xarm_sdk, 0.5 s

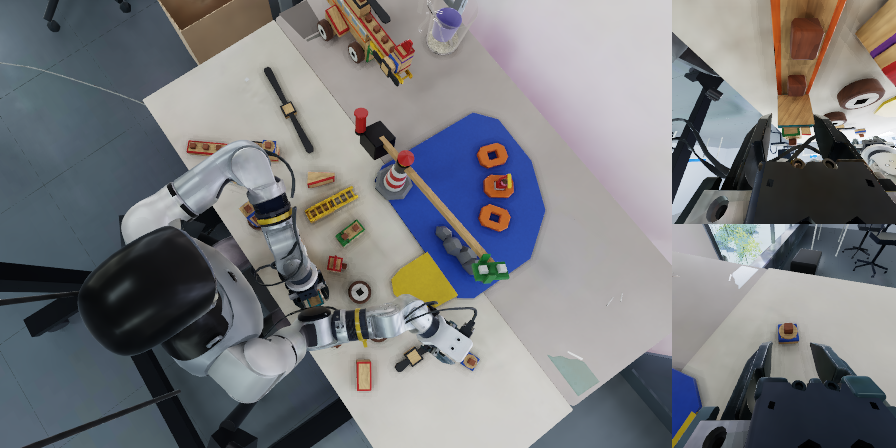R 306 -385 42, 21 -84 -51, -97 -24 -1, 42. L 135 -111 50, -14 -52 -84, 95 -31 3, 44. Camera 177 -135 900, 11 15 -98, 78 -63 0
right.set_servo_cartesian([306.4, -385.1, 41.5, -179.3, -59.6, -76.6])
right.set_gripper_position(439)
left.set_servo_cartesian([135.1, -110.6, 49.9, 177.8, 32.3, 71.0])
left.set_gripper_position(450)

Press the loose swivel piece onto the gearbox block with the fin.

right.set_servo_cartesian([306.3, -385.2, 41.3, -179.5, -59.5, -76.4])
right.set_gripper_position(452)
left.set_servo_cartesian([143.6, -87.6, 86.4, 178.0, 32.0, 71.5])
left.set_gripper_position(458)
